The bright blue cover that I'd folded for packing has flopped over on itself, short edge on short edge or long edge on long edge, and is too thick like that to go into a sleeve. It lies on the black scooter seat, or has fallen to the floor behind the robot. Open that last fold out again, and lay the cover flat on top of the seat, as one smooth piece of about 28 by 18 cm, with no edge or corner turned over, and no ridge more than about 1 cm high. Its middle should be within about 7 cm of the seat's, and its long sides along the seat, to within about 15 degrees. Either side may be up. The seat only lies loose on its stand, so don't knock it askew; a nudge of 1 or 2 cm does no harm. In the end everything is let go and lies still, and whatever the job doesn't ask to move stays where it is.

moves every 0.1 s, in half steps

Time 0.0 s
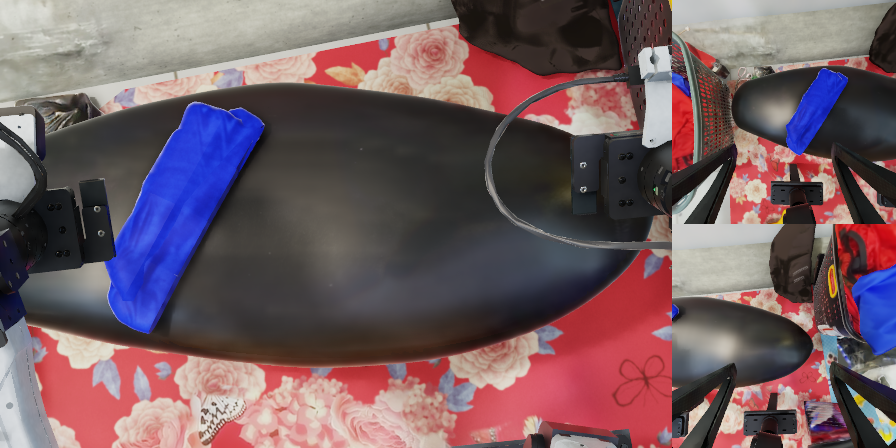C575 R563684314495587550599499511098 L431687301495589545599500511098

L510526514492510501491
L519552525481522503491
L515550522483520504495
L520558529479526505491
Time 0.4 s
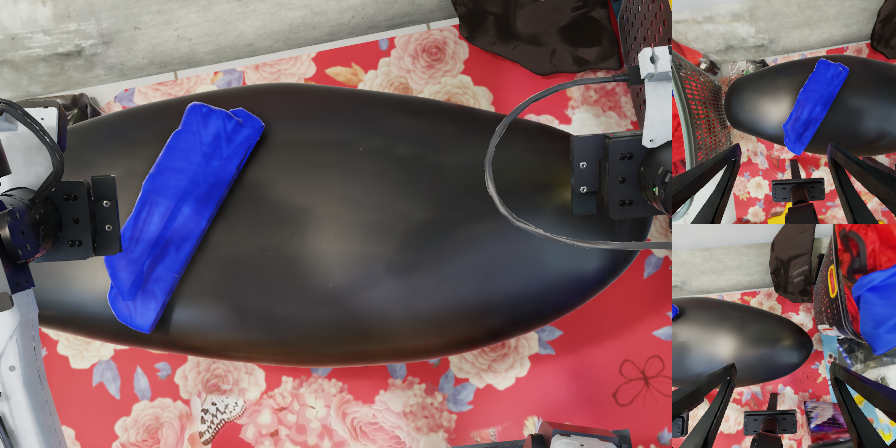C575 R563684314495587550599499511098 L434693304499592538600499504088

L522558531481530507491
L517544525485524506495
L516556527481526507490
L516560529479528509491
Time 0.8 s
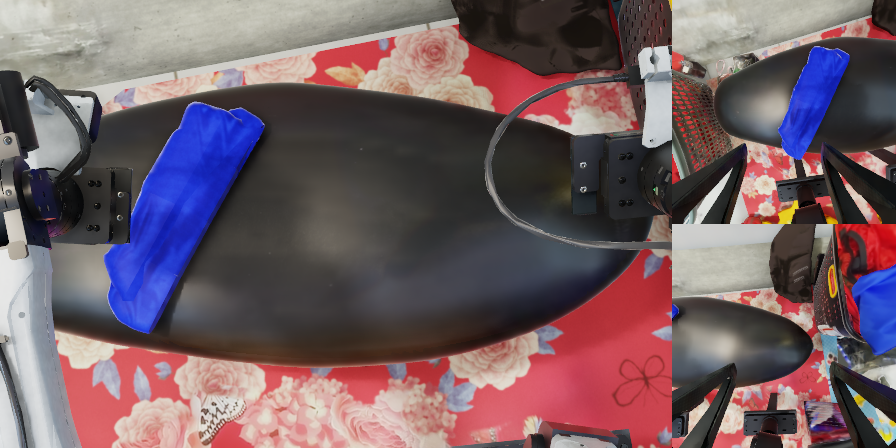C575 R563684314495587550599499511098 L437701309503595530600499492075

L515548522483526508495
L517558525479528509491
L517562525479530509491
L514550518482526510495
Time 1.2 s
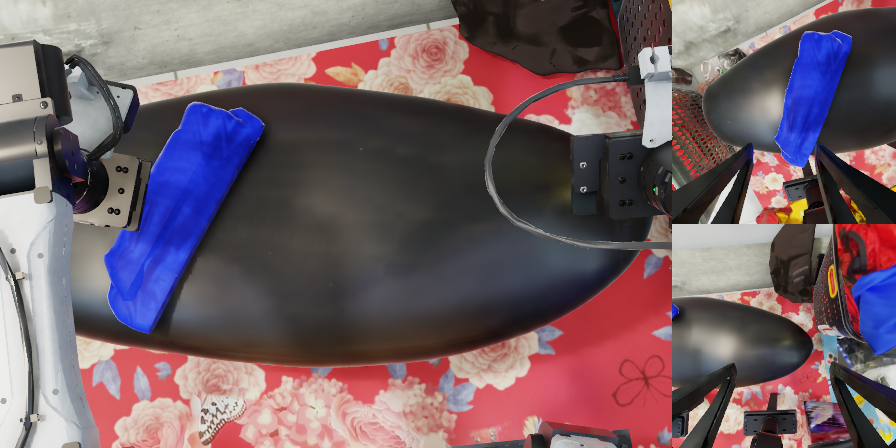C575 R563684314495587550599499511098 L440710314505598519598499479064

L513552520481526507490
L512546518483524508491
L514548518481526507495
L510532514487520508500
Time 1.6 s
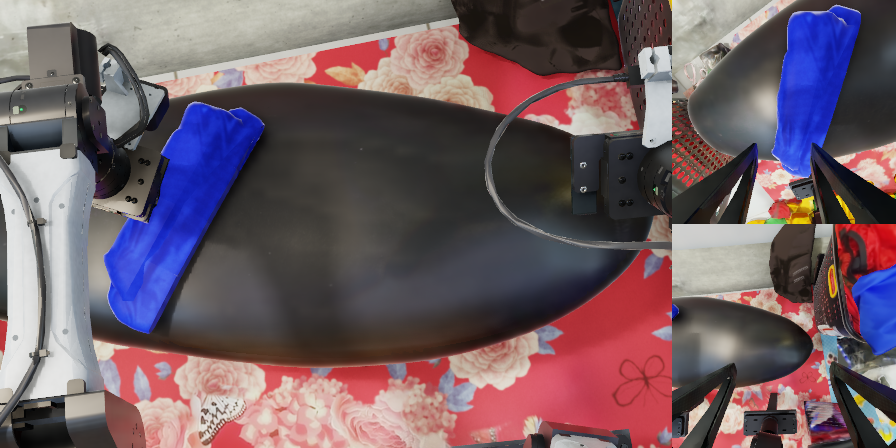C575 R563684314495587550599499511098 L443718317506599509595498469055

L506520513489518507491
L504512513493516507491
L506514513491516507495
L507514511491516507500
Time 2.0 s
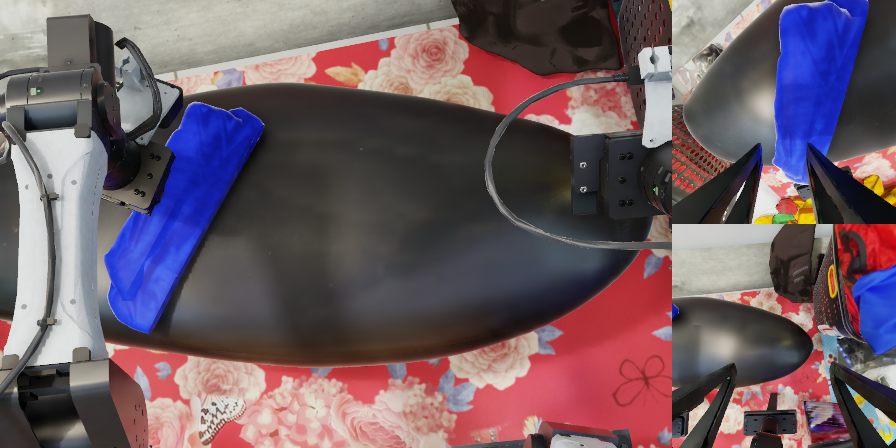C575 R563684314495587550599499511098 L444722319505600505593497463046

L505510509493514507500
L505508509493512505500
L505508509493512505500
L505508509493512505500
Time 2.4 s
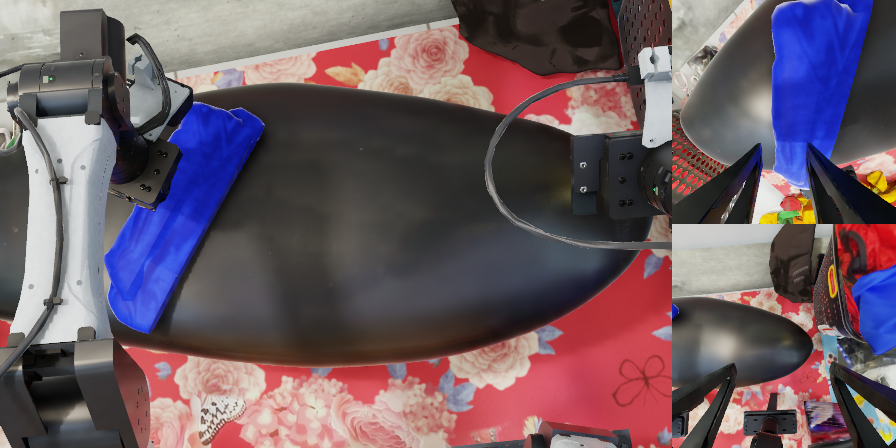C575 R563684314495587550599499511098 L445725321505600502591497460046

L503504507493512505500
L502498502495510505500
L500494500497508506500
L498494498497506506500
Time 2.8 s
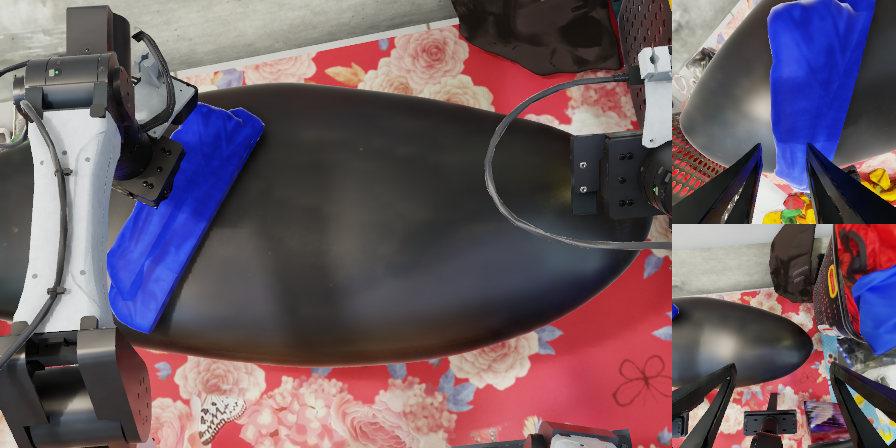C575 R563684314495587550599499511098 L445726322504600501590497458046

L500494498497506506500
L500494498497506504500
L501496496495504503500
L499498494
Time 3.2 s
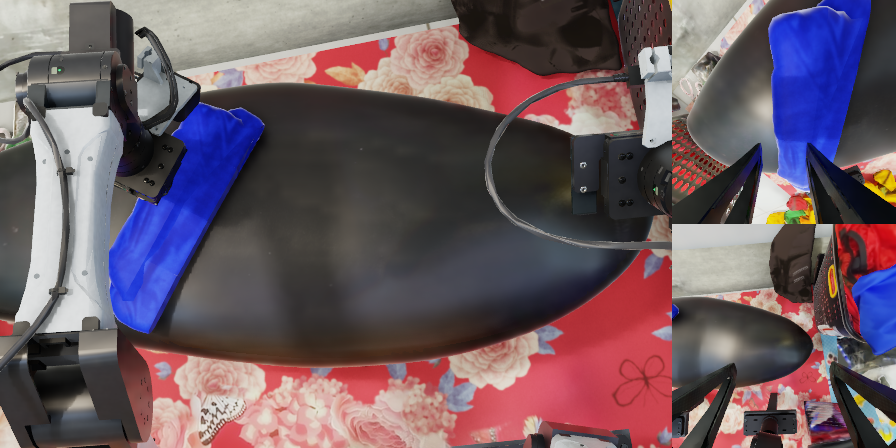C575 R563684314495587550599499511098 L445725323503600502590499456046

L499502490494500501500
L500502488
L501500490
L501500492
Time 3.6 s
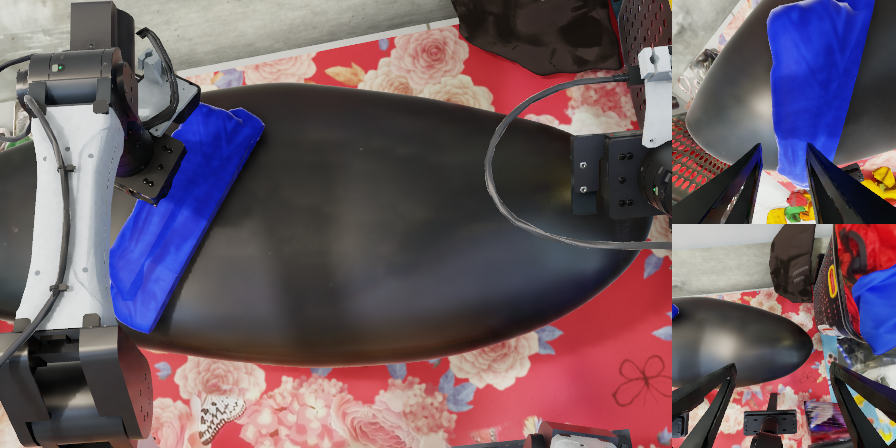C575 R563684314495587550599499511098 L445725322502600500590498455046

L501500496
hold
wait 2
L503520494
L503538490
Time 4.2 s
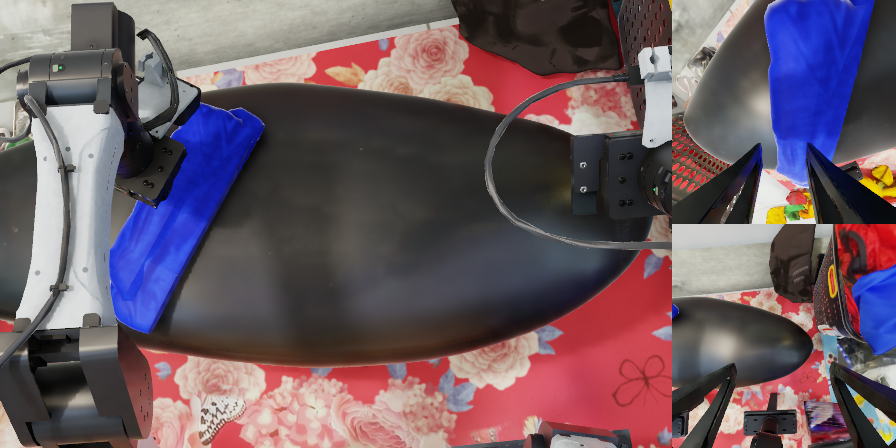C575 R563684314495587550599499511098 L445726321502600498589497455046

L505542491
L504536503506500501500
L500526512512500502500
L500524512512500500500
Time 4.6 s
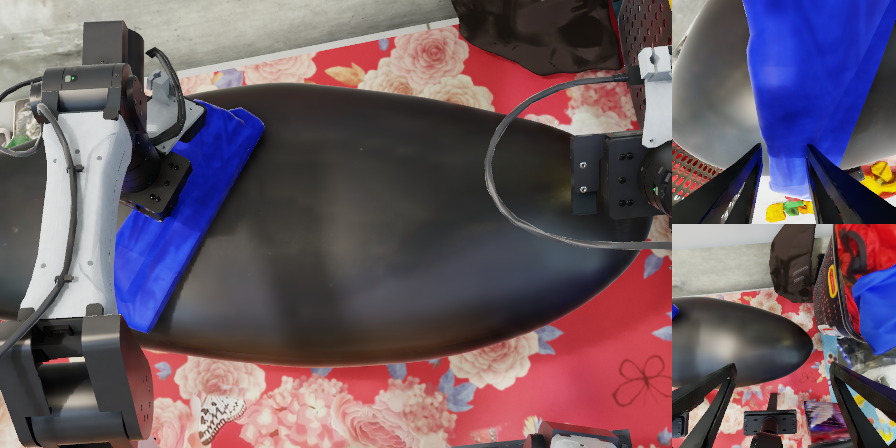C575 R563684314495587550599499511098 L446732319502600495589496455046

L502524512512500500500
L502526512510500499500
L503530510508500499500
L503532510506500499500
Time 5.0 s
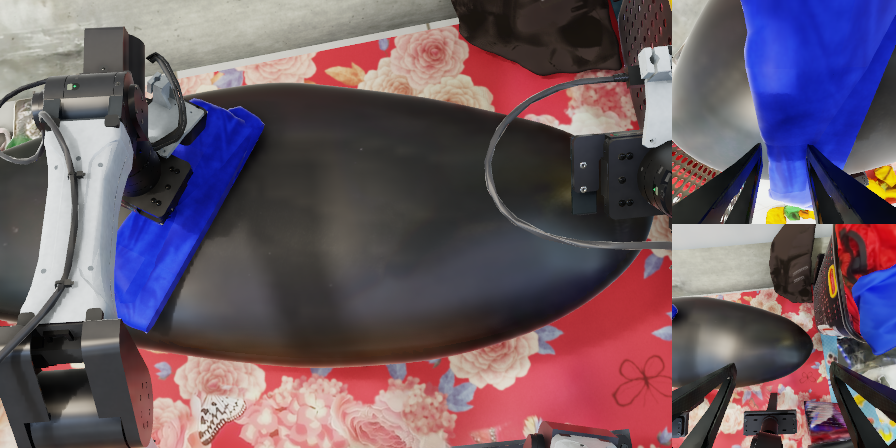C575 R563684314495587550599499511098 L445733319501600497589497455046

L503532508
L503534507
L505534507
L503534507504500499460
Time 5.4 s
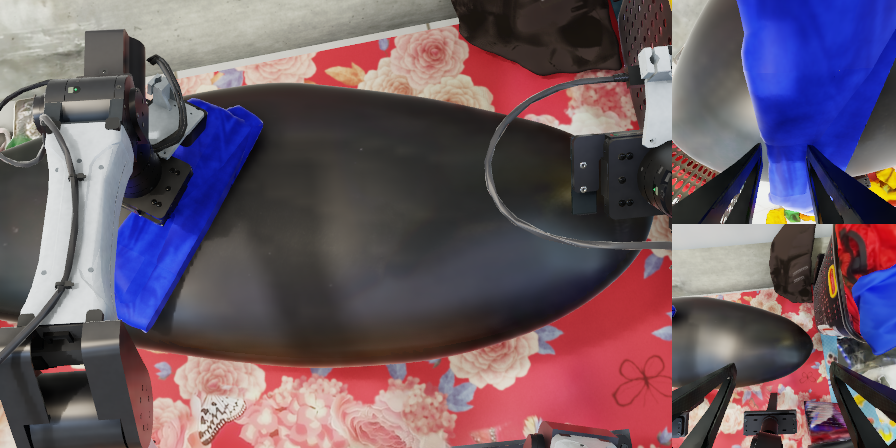C575 R563684314495587550599499511098 L445734319501600499589499455037

L503532507502500498460
L505536505500500498472
L515538496495500493491
L515534496495500491492
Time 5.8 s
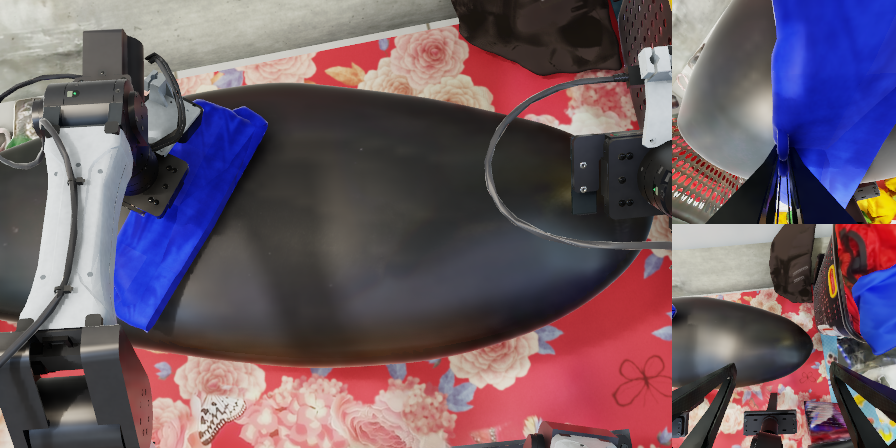C575 R563684314495587550599499511098 L444734320498600502589503455009

L515534496495500491492
L515534496495500491492
L515534496495500491492
L515532496495500491492
L515532496495500491492
L515532496495500491492
L514532498495500491492
L515532496495500491492
L514532498495500491492
L519494495495500491492
L521456491495500491492
L528424488495502491492
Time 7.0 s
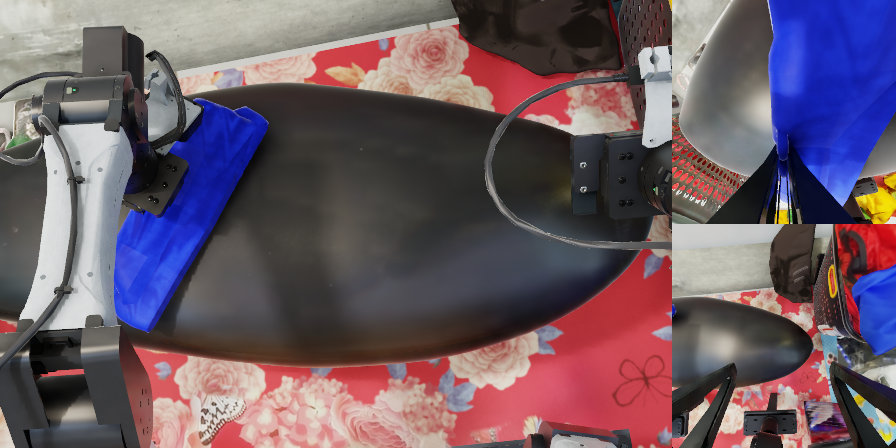C575 R563684314495587550599499511098 L444731320498600501589503454009

L531404484497504492492
L541420469497516492492
L551444455497526492492
L560462446499538492492
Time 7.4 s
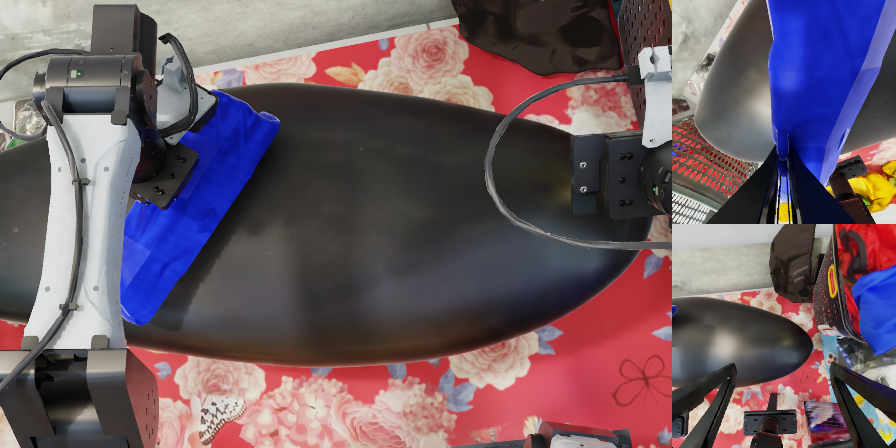C575 R563684314495587550599499511098 L449721319498600501585502447009

L564458446505544491492
L562460444507548491492
L562468444507550491492
L562474446505550493492
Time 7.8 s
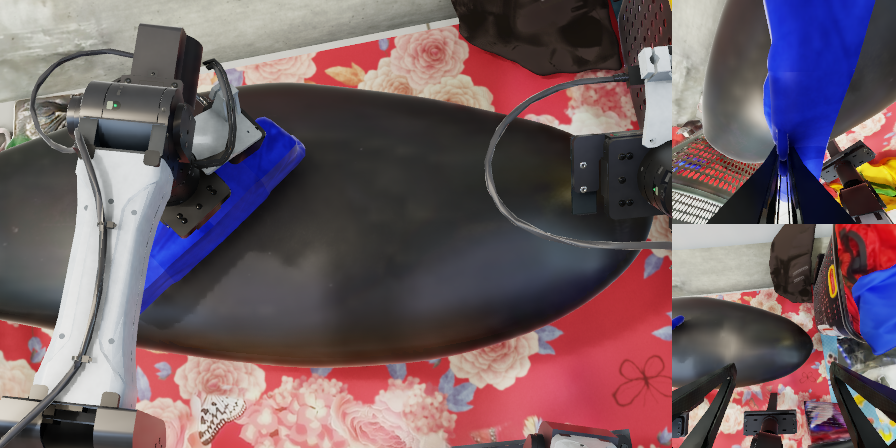C575 R563684314495587550599499511098 L459715312499600504569504428009

L564474448505550493492
L562474450507550491492
L560474448507550491492
L560474446507550491492
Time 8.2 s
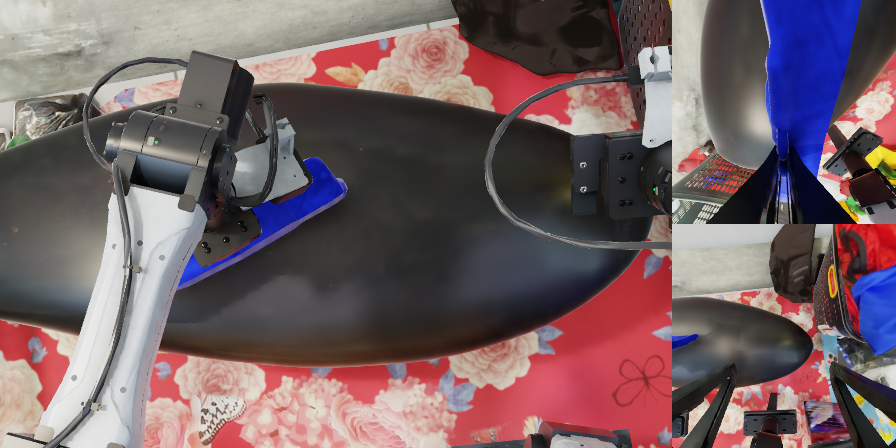C575 R563684314495587550599499511098 L468712306500600507548506412009

L562474448507552491492
L562476448505552493492
L558476448505550493492
L558476448505550493492
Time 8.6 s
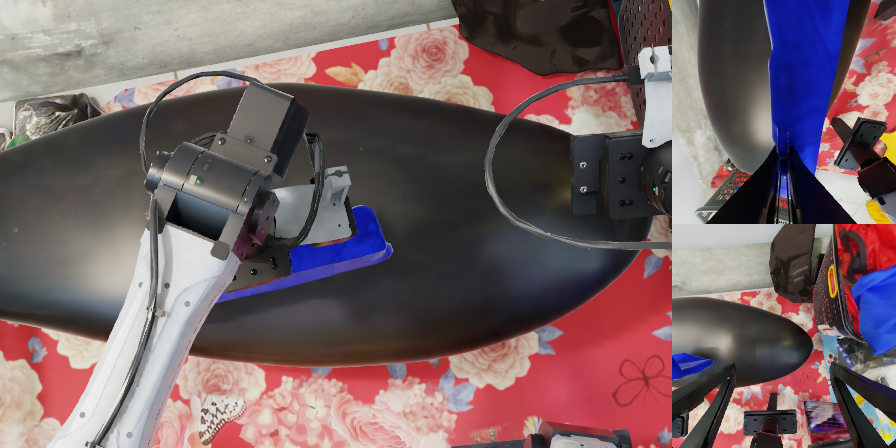C575 R563684314495587550599499511098 L478708300502599510522509403009

L556474449505550493492
L553482441503544492492
L548486432501538492492
L538500418497524492492
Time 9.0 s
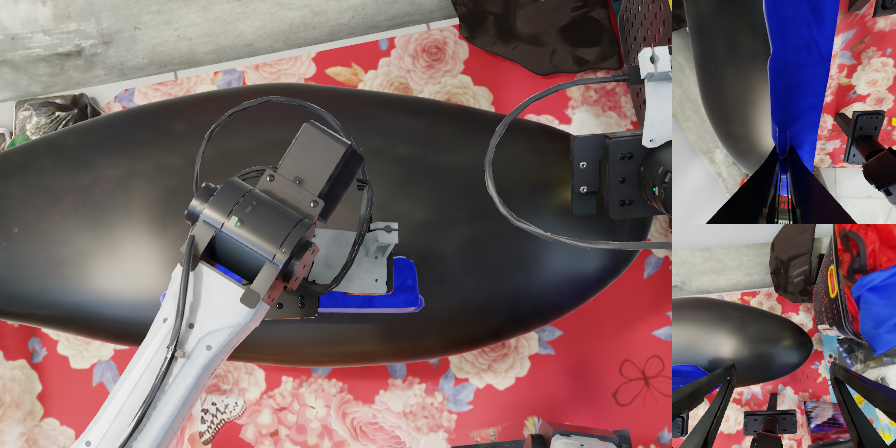C575 R563684314495587550599499511098 L487706292505599511499511401009

L527512407493512493492
L516516417493502495492
L515520421491496495492
L514524429491492495492
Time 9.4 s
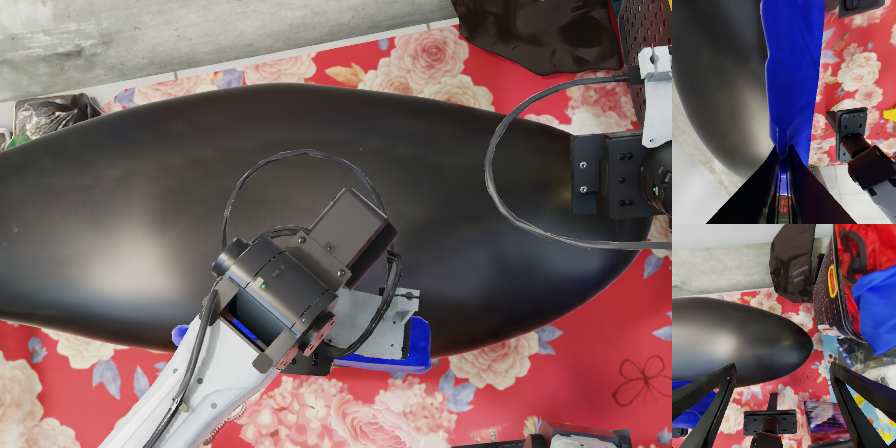C575 R563684314495587550599499511098 L490709280504600507491508401009

L514526431491490495492
L511516451493488493492
L508520471495488493492
L507524481493488495492
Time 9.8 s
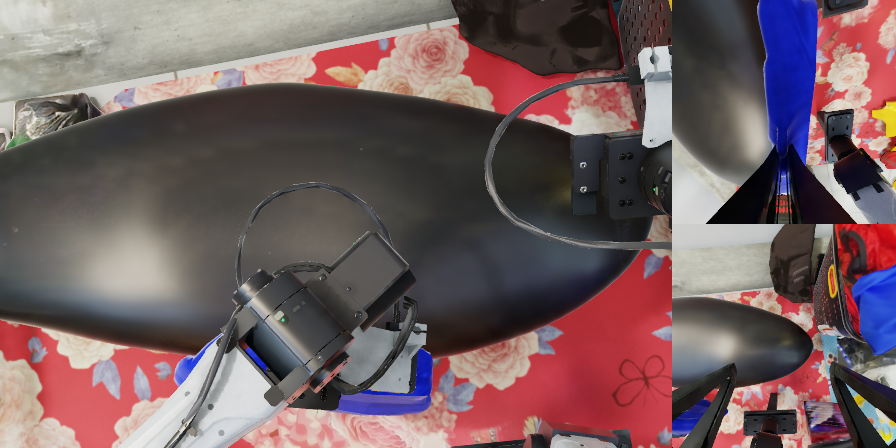C575 R563684314495587550599499511098 L491713273501600504492504400009

L506530485492492497492
L512526490495492495492
L513524492495494493492
L515524494497494493492
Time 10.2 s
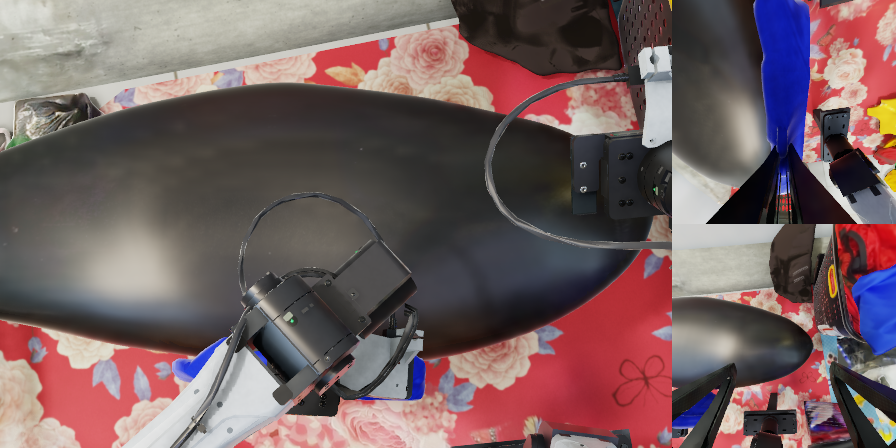C575 R563684314495587550599499511098 L490716271498600501493501400009

L517526494495494493492
L517526494495494493492
L517524494495494493492
L517520496497494493492
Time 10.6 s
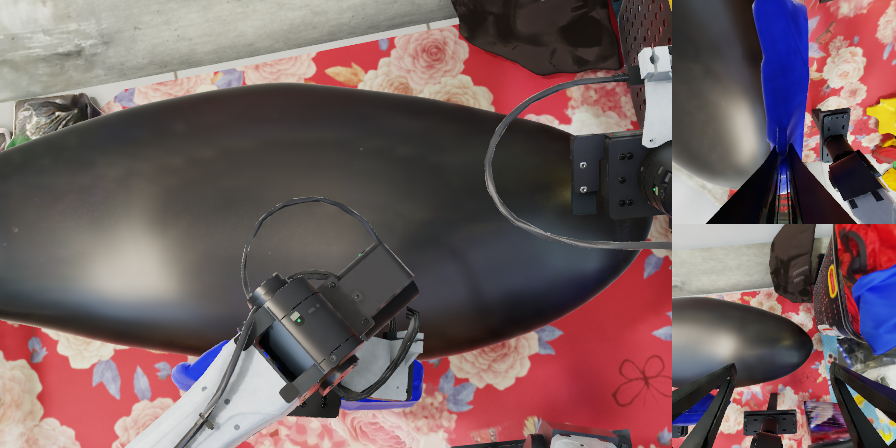C575 R563684314495587550599499511098 L490718271497600500493499400009

L517514496497494492492
L516512498497494492492
L514512498497494492492
L515512496497494492492
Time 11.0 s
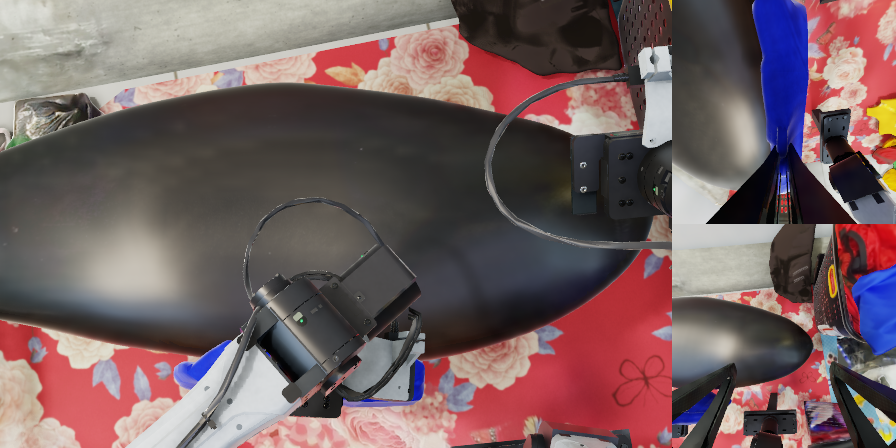C575 R563684314495587550599499511098 L491719271497600500493500400009

L513512496497494492492
L512508498497496493492
L510502499499498494492
L506500499
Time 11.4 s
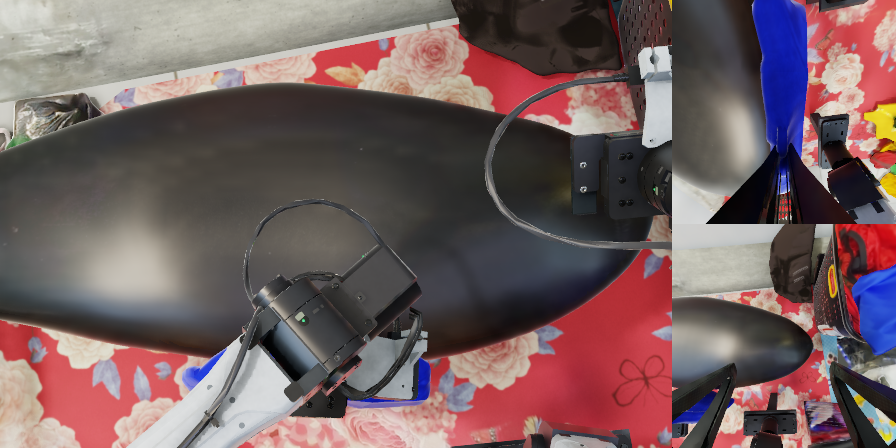C575 R563684314495587550599499511098 L492720270500600498495498400009

hold
hold
hold
hold
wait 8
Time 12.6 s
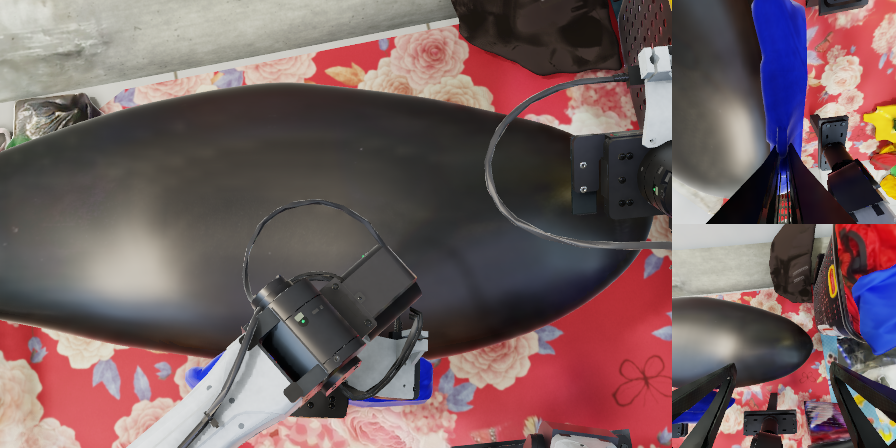C575 R563684314495587550599499511098 L492720270501600498495498400009

hold
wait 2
L496500530
L492502559
L493502566
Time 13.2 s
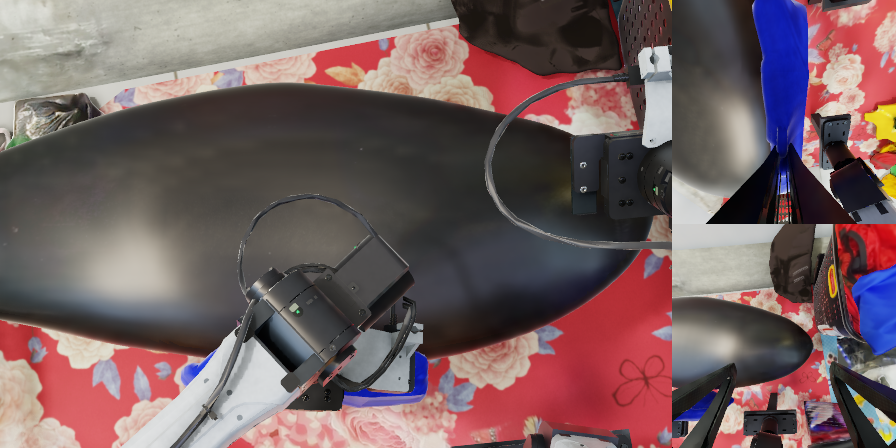C575 R563684314495587550599499511098 L491721273500600497497497400009

L496500584
L501494593505506497492
L504492587505506497492
L501496591505506497492
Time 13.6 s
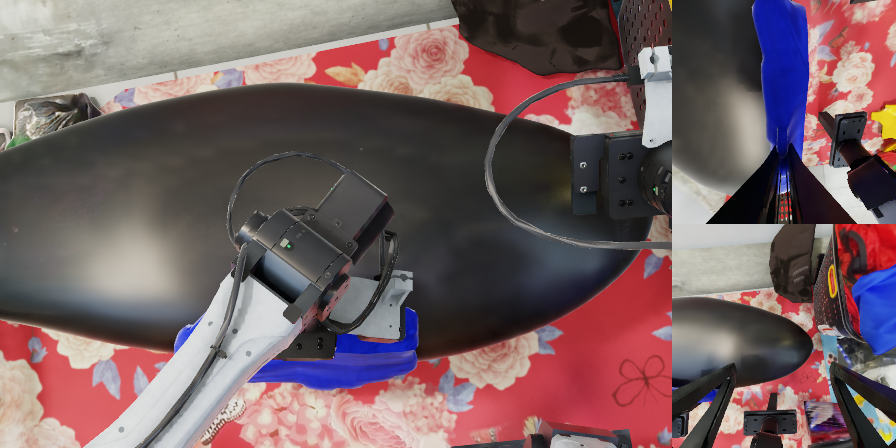C575 R563684314495587550599499511098 L489721284500600497498497400009

L501498595504508499492
L500498587504506499492
L497500592504506499492
L494500596504506499492
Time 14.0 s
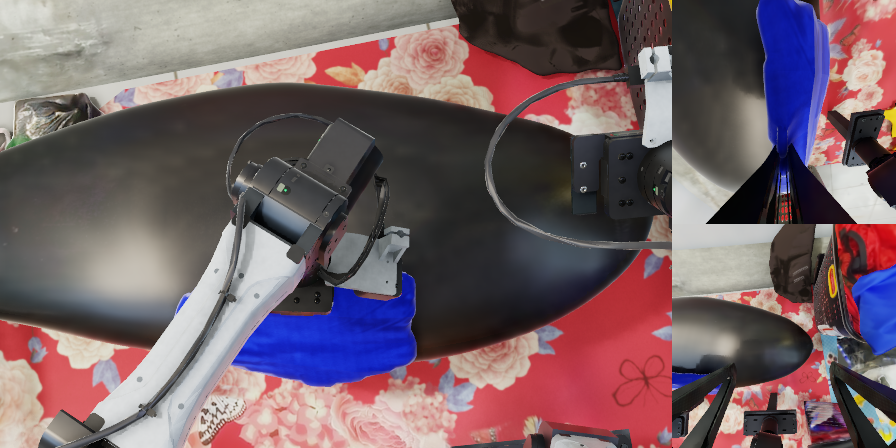C575 R563684314495587550599499511098 L489721296500600497497497400009

L494500588504504499492
L493506590
L493510590
L494510584
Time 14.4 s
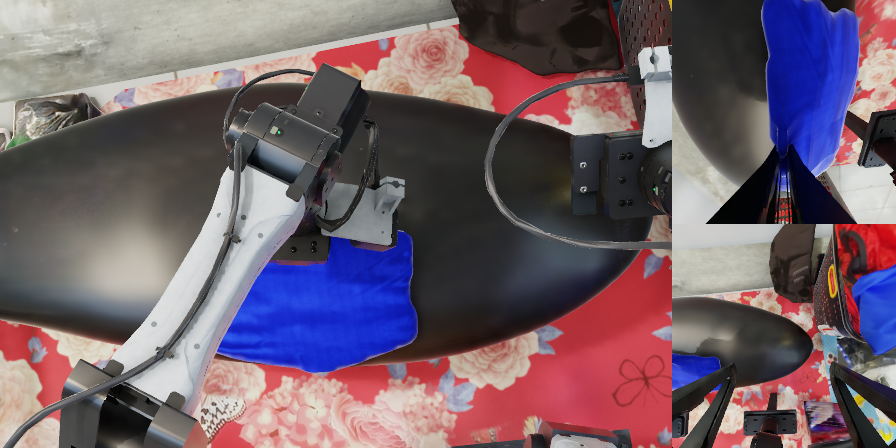C575 R563684314495587550599499511098 L488722308501600498496498400009

L492518586
L494524588
L495522580
L492526582
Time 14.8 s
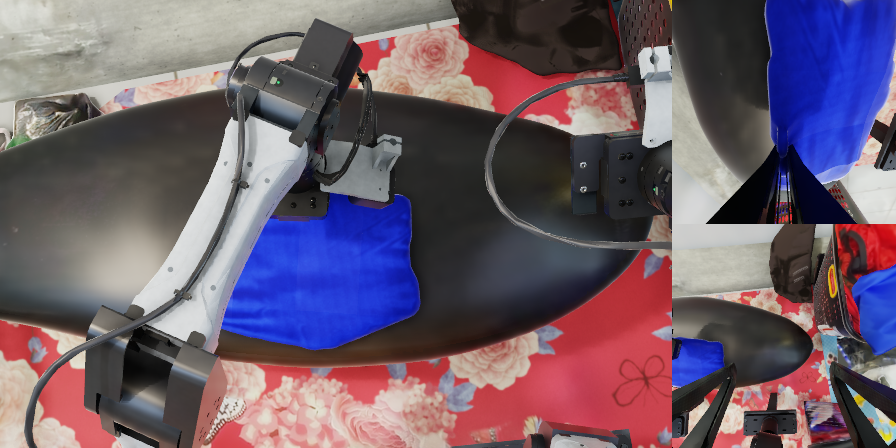C575 R563684314495587550599499511098 L488725319501600498496498400009

L491526578
L491524578
L488522553
L488520543
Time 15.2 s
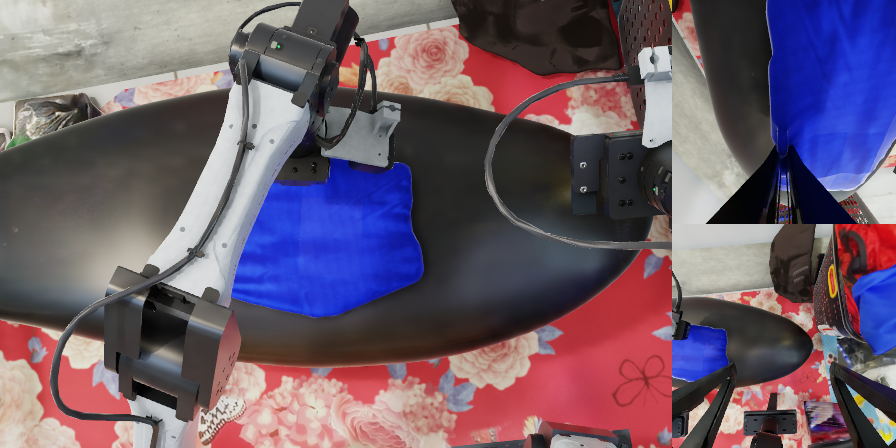C575 R563684314495587550599499511098 L488728329502600500495500400009

L487518537
L486518538
L483522532493500503492
L484520526493500503492
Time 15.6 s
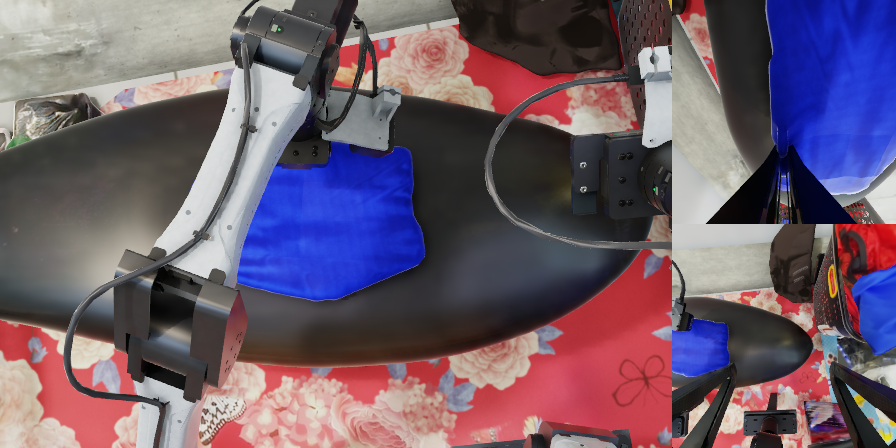C575 R563684314495587550599499511098 L488729334502600501495501400009

L484520524493500503492
L485518522493502503492
L484520524493500503492
L485520522493500503492
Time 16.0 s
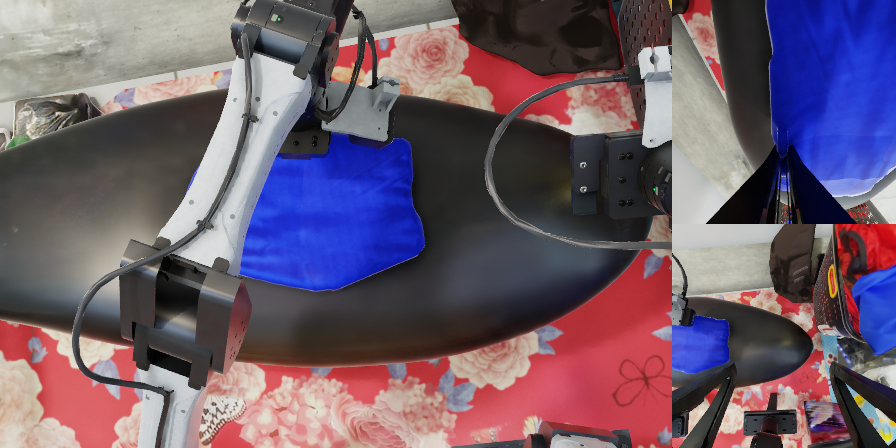C575 R563684314495587550599499511098 L488729337502600501495501400009

L486520516493500503492
L484518510493500503492
L485516506493500503492
L485516506493500503492
L485516506493500503492
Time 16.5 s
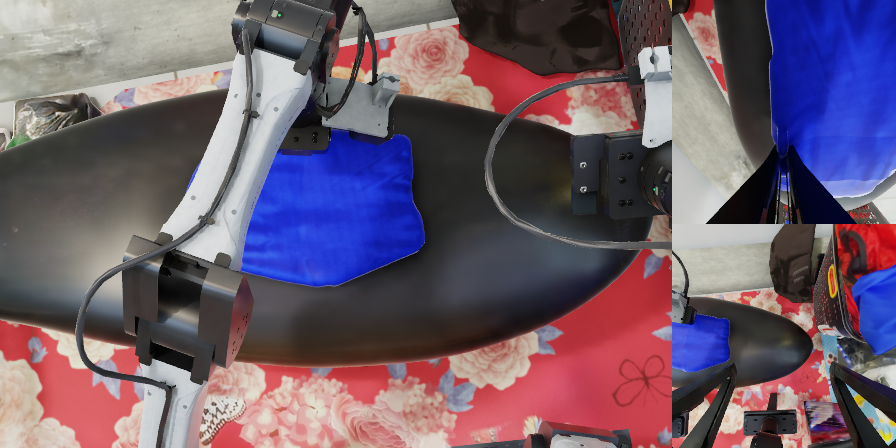C575 R563684314495587550599499511098 L488730338502600501495501400009

L485516506493500503492
L485514504493500503492
L490510501
L494504497
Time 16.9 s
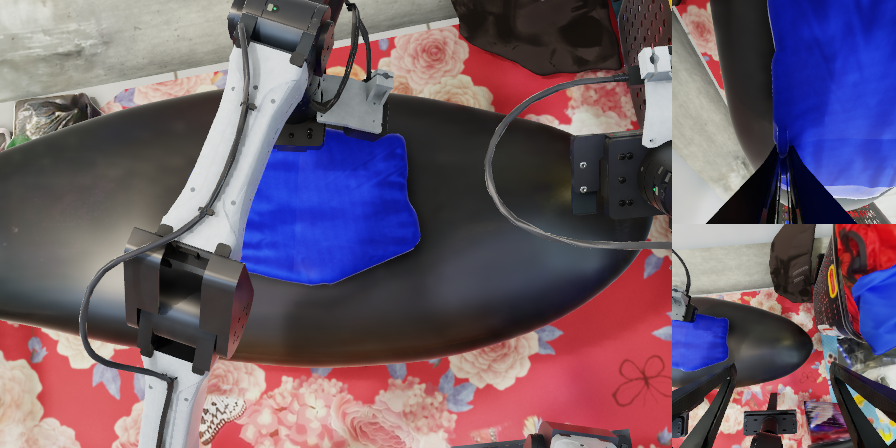C575 R563684314495587550599499511098 L487731339501600499495499400009

L496502497
L496502497
hold
hold
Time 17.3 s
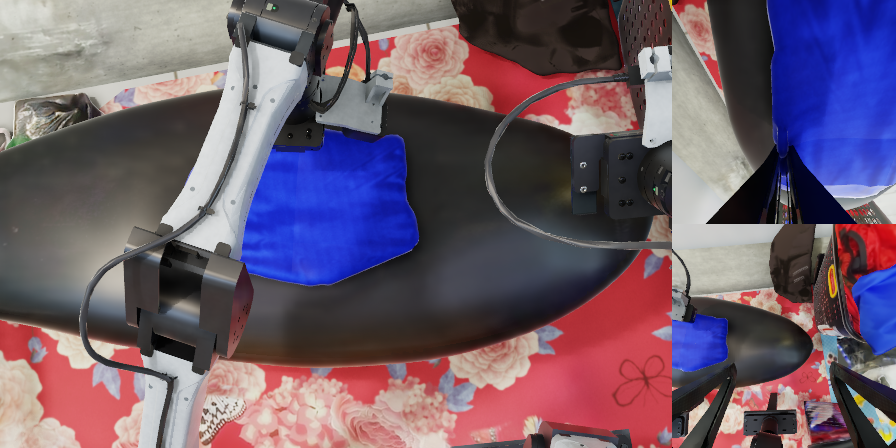C575 R563684314495587550599499511098 L487732338501600498495498400009

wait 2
L500500500500500500516
L500500500500500500516
L500500500500500500513
hold
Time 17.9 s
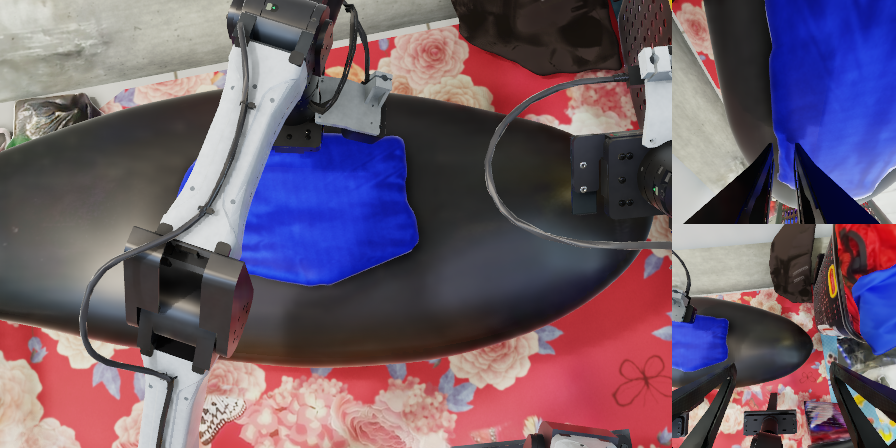C575 R563684314495587550599499511098 L486732338501600497495497400023

hold
hold
L501460506513500496506
L502420512525500491506
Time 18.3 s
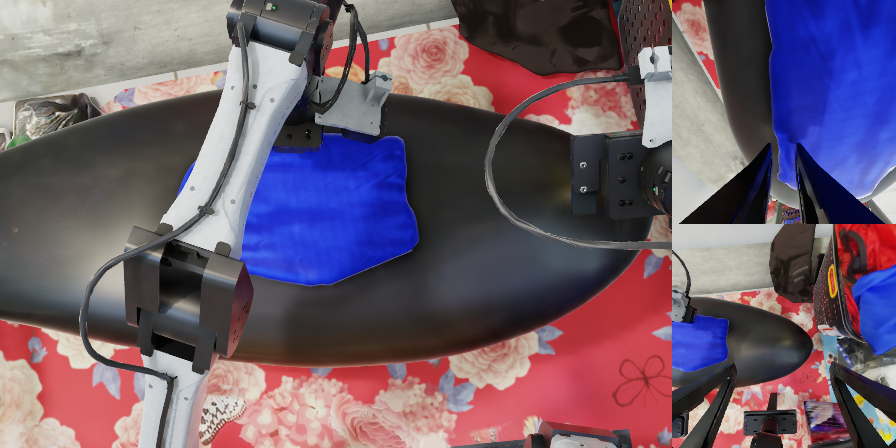C575 R563684314495587550599499511098 L486732338501600498495498400027

L495392489530500490513
L491366464534500489510
L485356433534500489516
L483368419530500490511
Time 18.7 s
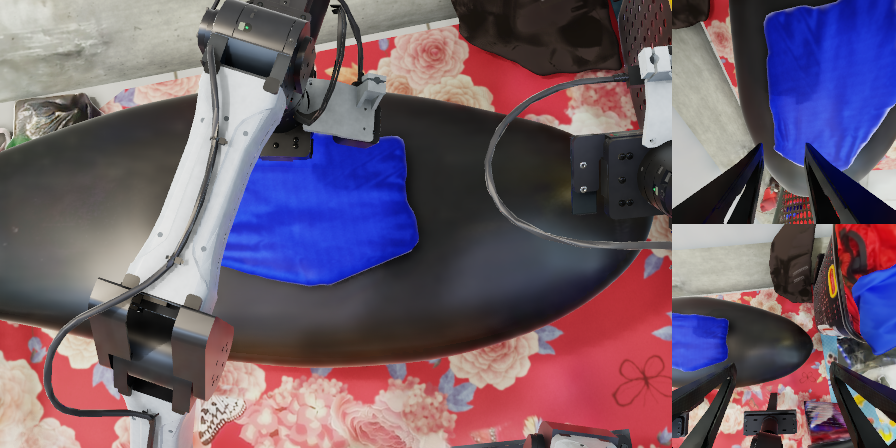C575 R563684314495587550599499511098 L484715332505599509495509401046

L483388417525500491516
L488404415523500491511
L491436438515500494506
L497462461509498495500
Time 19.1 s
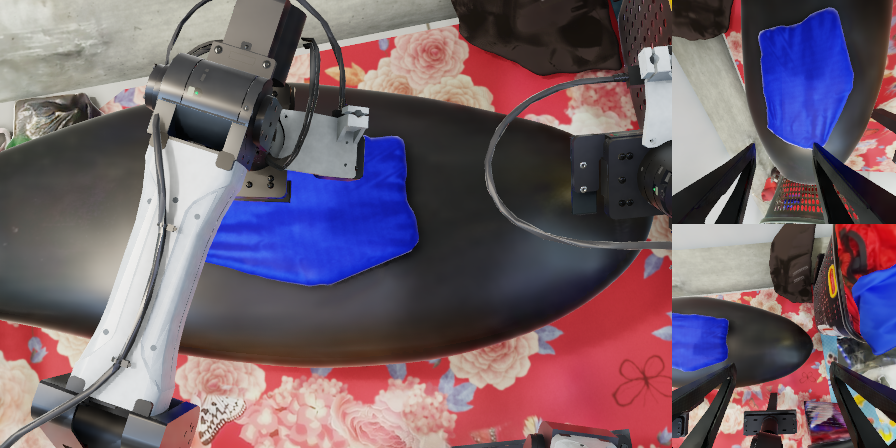C575 R563684314495587550599499511098 L481701321508598519495520402059

L505484482
L507496491
L507496491
L507494491
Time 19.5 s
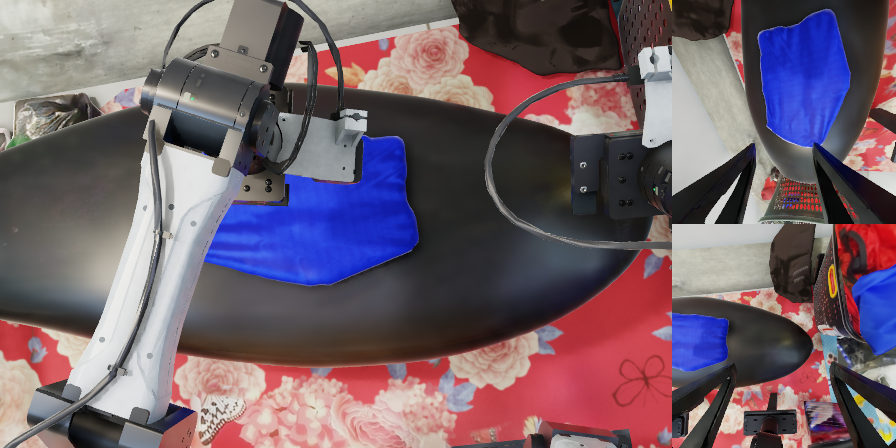C575 R563684314495587550599499511098 L480701320508598519496519402059

L507492493
L507488495506500499500
L505488497506500499500
L502490500
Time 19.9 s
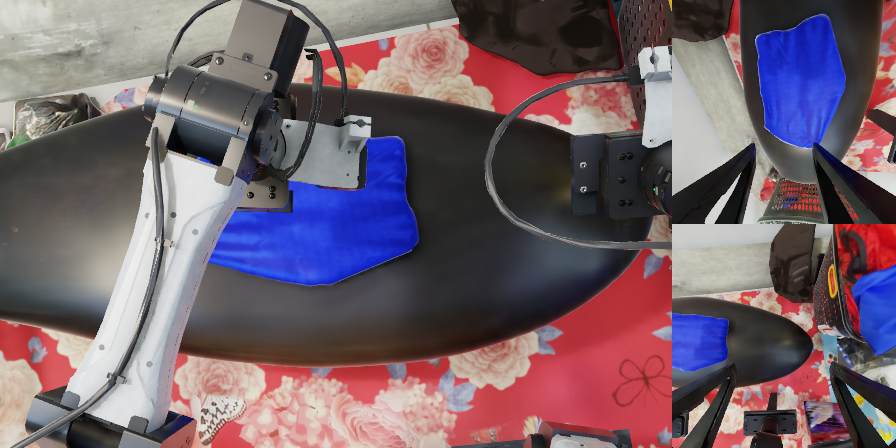C575 R563684314495587550599499511098 L481700319509598519496520402059

L501494504
L501500506
L501502504
L499502504
L499502504
L501502504
L499502504
L499502504
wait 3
